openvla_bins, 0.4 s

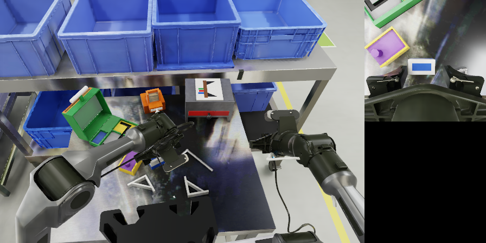R 259 59 715, -4 2 100, -100 4 -4, 34. L -78 105 802, -13 41 90, 85 -43 32, 71. Camera 739, 0 -66 -76

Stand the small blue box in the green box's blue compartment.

128 128 128 128 128 128 101 128 128 128 128 128 128 214
